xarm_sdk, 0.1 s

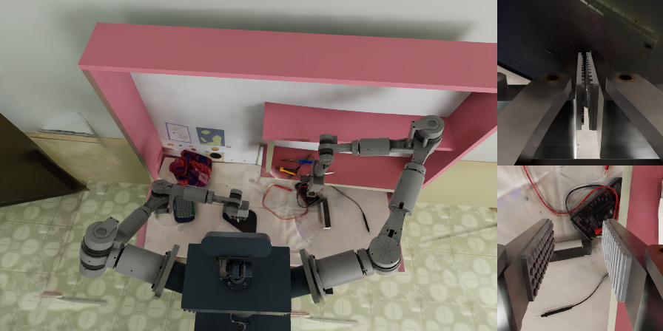R 367 -277 239, 12 -2 -99, 99 -11 12, 34. L 288 29 31, 1 0 -100, -9 -100 0, 2. Camera -163 -26 1438, 47 1 -89, 3 -100 0
right.set_servo_cartesian([367.2, -277.1, 239.5, 173.1, 0.6, 83.8])
right.set_gripper_position(354)
left.set_servo_cartesian([287.7, 29.2, 31.4, -180.0, -0.3, -5.1])
left.set_gripper_position(22)

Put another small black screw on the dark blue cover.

right.set_servo_cartesian([367.1, -276.9, 239.4, 173.2, 0.6, 83.8])
right.set_gripper_position(378)
left.set_servo_cartesian([285.2, 27.9, 28.6, -180.2, -0.3, -5.5])
left.set_gripper_position(0)
